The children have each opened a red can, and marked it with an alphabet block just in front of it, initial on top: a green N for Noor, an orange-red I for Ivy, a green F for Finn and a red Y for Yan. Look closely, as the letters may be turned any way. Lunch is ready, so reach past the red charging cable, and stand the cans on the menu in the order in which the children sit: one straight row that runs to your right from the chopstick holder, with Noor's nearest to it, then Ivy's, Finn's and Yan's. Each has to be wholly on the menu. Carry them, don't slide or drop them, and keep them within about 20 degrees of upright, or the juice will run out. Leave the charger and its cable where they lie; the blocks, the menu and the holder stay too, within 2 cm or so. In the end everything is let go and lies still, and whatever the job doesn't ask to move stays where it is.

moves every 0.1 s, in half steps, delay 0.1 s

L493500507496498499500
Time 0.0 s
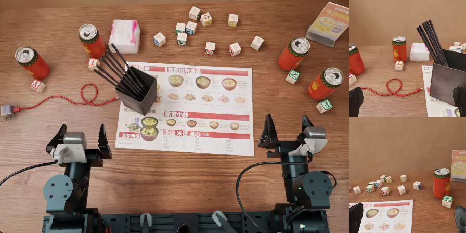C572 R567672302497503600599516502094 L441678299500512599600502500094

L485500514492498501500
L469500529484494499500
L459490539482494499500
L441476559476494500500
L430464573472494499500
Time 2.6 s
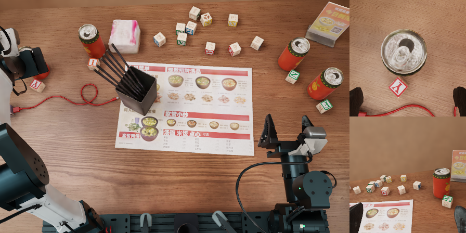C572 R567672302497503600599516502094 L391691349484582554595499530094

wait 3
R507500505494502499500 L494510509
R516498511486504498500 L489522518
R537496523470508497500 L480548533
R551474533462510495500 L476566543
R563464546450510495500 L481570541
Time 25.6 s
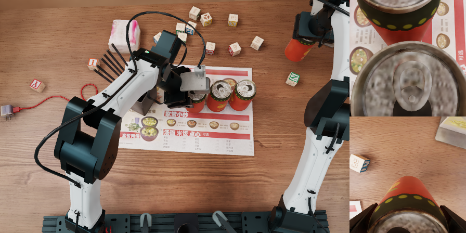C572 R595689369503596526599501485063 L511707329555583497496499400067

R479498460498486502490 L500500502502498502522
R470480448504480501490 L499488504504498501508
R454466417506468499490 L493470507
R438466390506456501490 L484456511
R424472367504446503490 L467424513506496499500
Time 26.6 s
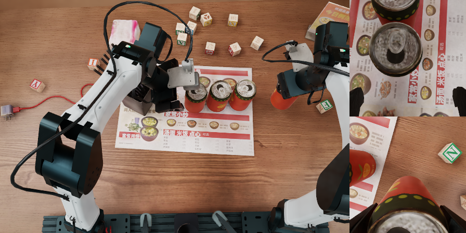C572 R576688327493597523596501528063 L502692324555583500505497400093

R378502396501432504490 L406428409500420500500
R364504407499432504490 L394434419500414500500
R350506429497436506490 L375440436500410500500
R343506444495440505490 L361448447500410500500
R340506464495446503490 L362460456498416500500
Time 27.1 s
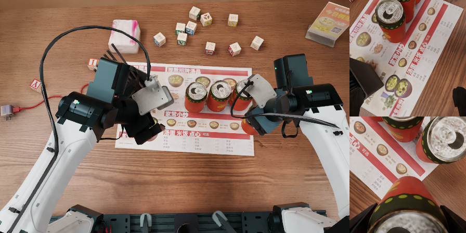C572 R549687308482596520573499568063 L483676305551582527547499412093

R339506478495452503490 L372466464500424500500
R339506502495456503490 L401476475500440502500
R338500523499458504490 L422486482500454502500
R340504535500458502490 L451496491500470502500
R341508539500458502490 L470500497500480502500
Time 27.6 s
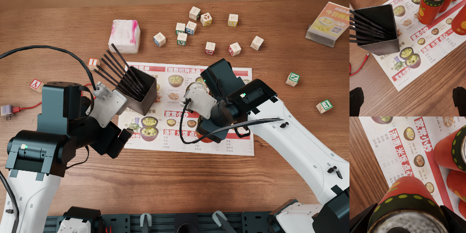C572 R516688304476597509541502591063 L463668298538582544578498437093

R364512547500462502490 L482502497500488502500
R388514549500464502490 L484504497499490504500
R427514558500474502490 L484502497501490504500
R450514566499480504490 L484502497501492504500
R477526571497488504490 L486502498502494502500
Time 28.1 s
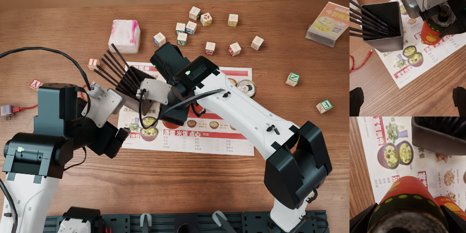C572 R493691315475597505521501598063 L462668298535582545580498440093

R496538579497492504490 L490504498
R509552566496496501490 L496504497
R508556550495496503490
R496548532497494506490
R492540523497496506490
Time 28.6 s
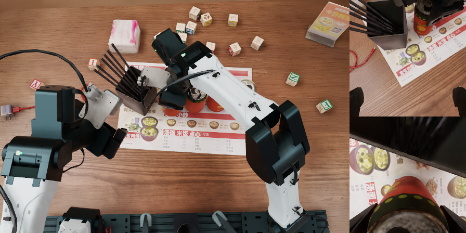C572 R493699327476597504518501598063 L460668298534582547582499442093

R494528513497496504490
R497524506495498503490
R497518504495498503490
R500518502493500503490
R500520500494500501490
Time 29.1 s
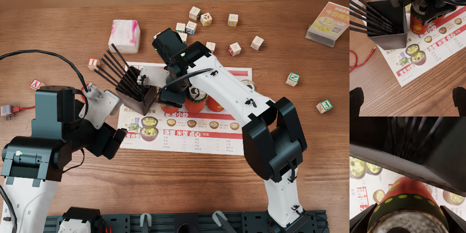C572 R492701329474596505517499599063 L460668298533582547582499442093

R500520502494500501490
R500518502494500501490
R498514502
R498512500
R498514500
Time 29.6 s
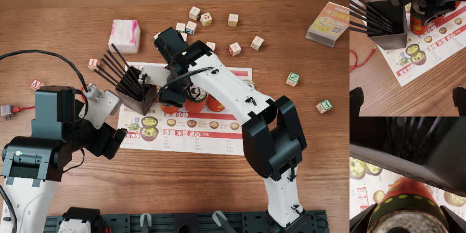C572 R492702329473596503517502599063 L460668298533582547582499442093

R500512498
R501512496
R501512496
R503512496
R503512496
R503512496
R503512496
R503512496498500498523
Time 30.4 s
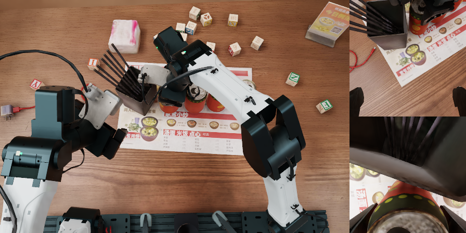C572 R492702330472596503517502599063 L460668298533582547582499442093

R503512494498500498523
R503508494498500498516
R501488496
R500482500
R500482500
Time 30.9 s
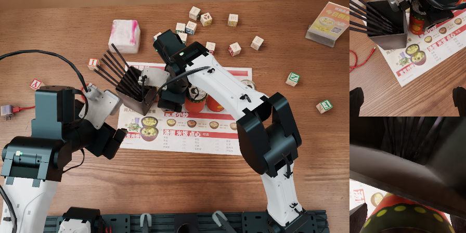C572 R492706329474597501517504598085 L460668298533582547582499442093

R504466501504500501508
R508450503504500501508
R520418501
R527386507509502506500
R551366499514508511500
R573362488516512513500
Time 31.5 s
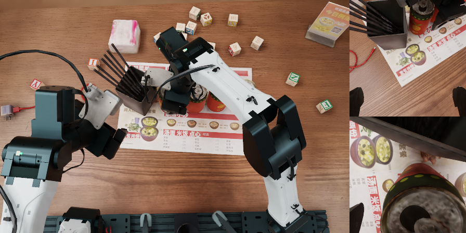C572 R496698326477597497517507598092 L460668298533582547582499442093

R598382460512516512500
R610410440505518509500
R606438437501516508500
R595448442501516508500
R571462455501512506500
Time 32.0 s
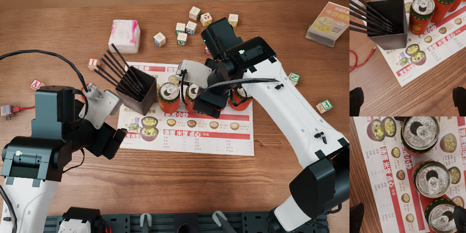C572 R517678318472596507529501596092 L460668298533582547582499442093

R549470464499508506500
R524484478
R512494488
R503496492
R503496492
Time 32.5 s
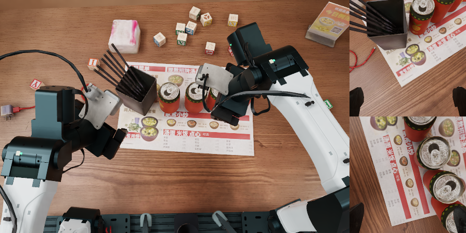C572 R525673313470595509534501594092 L460668298534582547582499442093

R503496492
R503496494
R501496496
R501496496
hold
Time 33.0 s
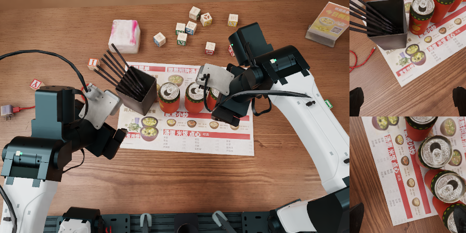C572 R526673312470595508534502594092 L460668298534582547582499442093

hold
hold
hold
hold
hold
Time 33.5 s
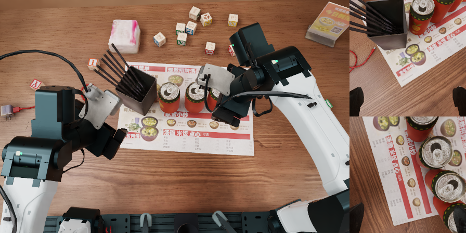C572 R526673312469595509534503594092 L460668298534582547582499442093

hold
hold
hold
hold
hold
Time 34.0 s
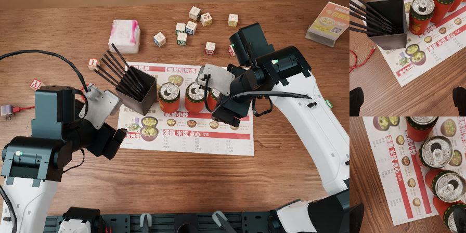C572 R526673312469595508534503594092 L460668298534582547582499442093

hold
hold
hold
hold
hold
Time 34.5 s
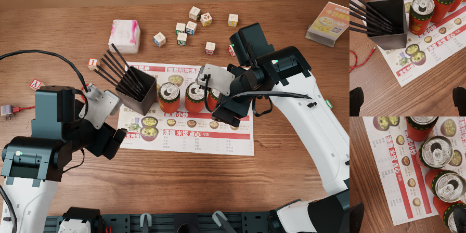C572 R526673312469595508534503594092 L460668298534582547582499442093

done
